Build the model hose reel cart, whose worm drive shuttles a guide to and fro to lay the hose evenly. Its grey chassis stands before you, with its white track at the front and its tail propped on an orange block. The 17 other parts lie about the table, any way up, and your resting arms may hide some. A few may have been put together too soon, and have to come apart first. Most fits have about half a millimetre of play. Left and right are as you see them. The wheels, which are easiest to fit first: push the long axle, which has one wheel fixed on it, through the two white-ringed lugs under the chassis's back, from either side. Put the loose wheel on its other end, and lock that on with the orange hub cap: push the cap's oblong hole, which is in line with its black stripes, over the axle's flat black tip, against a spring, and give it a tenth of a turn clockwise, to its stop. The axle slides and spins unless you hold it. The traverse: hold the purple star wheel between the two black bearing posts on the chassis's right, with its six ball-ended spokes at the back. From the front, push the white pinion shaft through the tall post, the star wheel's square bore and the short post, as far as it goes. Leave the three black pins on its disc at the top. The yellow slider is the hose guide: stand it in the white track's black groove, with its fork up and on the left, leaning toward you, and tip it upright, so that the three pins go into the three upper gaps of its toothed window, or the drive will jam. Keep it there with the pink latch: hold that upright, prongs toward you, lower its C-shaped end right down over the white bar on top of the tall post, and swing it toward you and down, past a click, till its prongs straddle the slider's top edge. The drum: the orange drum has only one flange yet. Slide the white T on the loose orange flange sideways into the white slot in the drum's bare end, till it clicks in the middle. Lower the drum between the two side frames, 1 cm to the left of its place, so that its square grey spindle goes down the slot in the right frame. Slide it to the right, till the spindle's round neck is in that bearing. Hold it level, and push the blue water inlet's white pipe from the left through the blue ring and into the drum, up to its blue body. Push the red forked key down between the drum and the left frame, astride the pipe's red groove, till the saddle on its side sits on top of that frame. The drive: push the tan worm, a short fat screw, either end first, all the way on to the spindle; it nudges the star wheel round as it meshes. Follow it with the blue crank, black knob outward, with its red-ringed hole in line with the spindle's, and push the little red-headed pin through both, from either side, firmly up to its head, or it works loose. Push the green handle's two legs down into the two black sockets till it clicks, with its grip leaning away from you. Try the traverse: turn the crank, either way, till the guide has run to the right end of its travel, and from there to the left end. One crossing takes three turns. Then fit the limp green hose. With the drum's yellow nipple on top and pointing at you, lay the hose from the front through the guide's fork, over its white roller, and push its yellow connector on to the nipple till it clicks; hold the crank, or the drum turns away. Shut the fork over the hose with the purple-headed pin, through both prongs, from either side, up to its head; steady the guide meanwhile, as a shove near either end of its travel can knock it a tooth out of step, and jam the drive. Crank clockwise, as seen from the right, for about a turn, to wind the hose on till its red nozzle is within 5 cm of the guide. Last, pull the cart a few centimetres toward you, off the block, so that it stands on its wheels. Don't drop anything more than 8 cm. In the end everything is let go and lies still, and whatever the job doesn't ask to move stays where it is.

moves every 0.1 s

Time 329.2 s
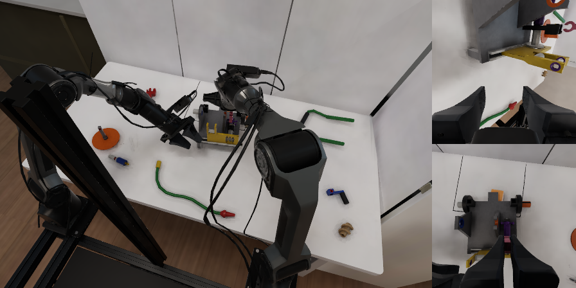C555 R513649395507587549599501485009 L483673375572566480566425490052

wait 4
R501501499
R501501498501501500491
R501502498
R501503499
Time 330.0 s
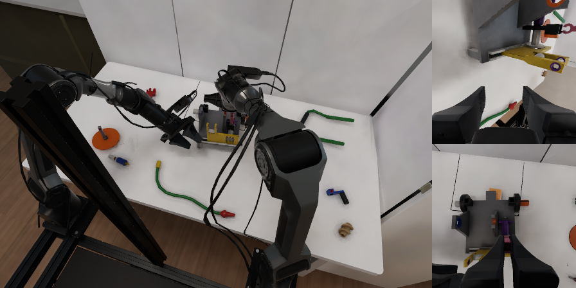C555 R514649394508587549599500483009 L483673375572566480566425490052

R500502500
R499502501
R499502500
R499503500
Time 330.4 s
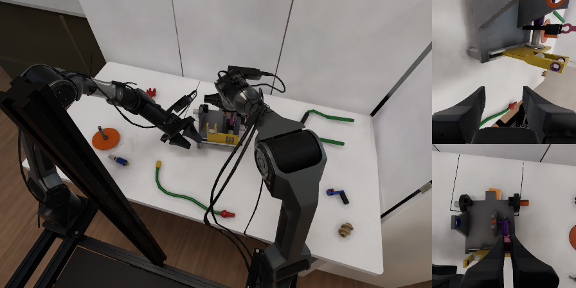C555 R514649394508587549599500483009 L483673375572566480566425490052

R499503500
R499504500
R499504500
R499504500
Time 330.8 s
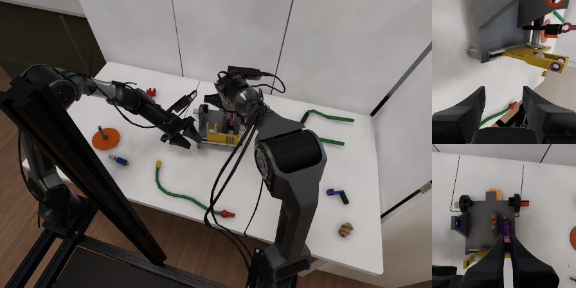C555 R514650395508587549599500483009 L483673375572566480566425490052

R499504500
R499504499
R500503499
R500503499
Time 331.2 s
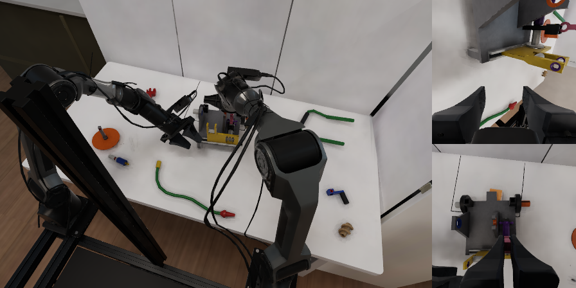C555 R514650395508586550599501483009 L483673375572566480566425490052

R501502499
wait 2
R500503497498500500491
R499505496496501500491
R500505496496501500491
R500505496497501500491
R501506498
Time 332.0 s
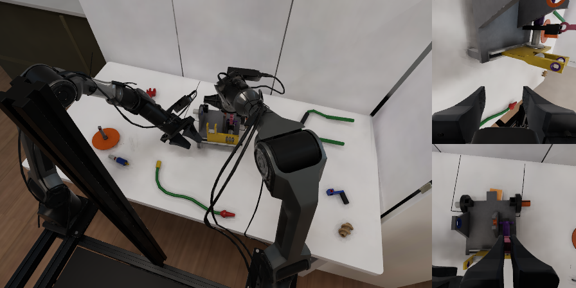C555 R514650395507586550599501483009 L483673375572566480566425490052

R502508498
R502508497497501499491
R501508497497501499491
R501509498
R502509499498501500491
R502509499
R501510499
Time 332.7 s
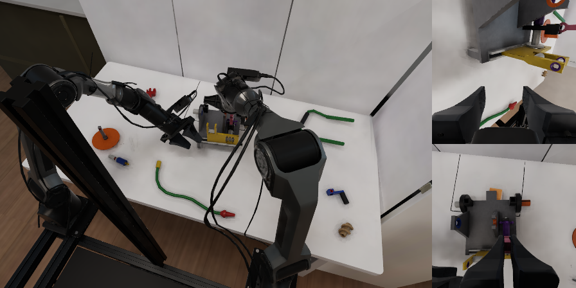C555 R514651395508587550599501483009 L483673375572566480566425490052

R501510500
R501509500
R501506500
R501505500
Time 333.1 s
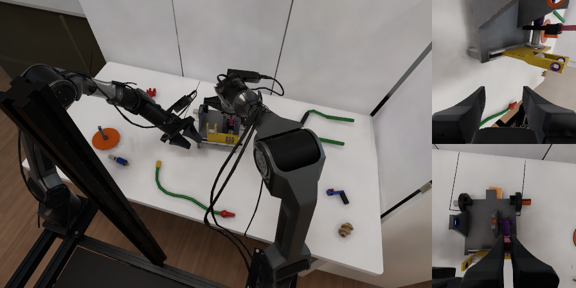C555 R514652395508587549599501483009 L483673375572566480566425490052

R501505500
R501505500
R501505500
R502503500
R501502500
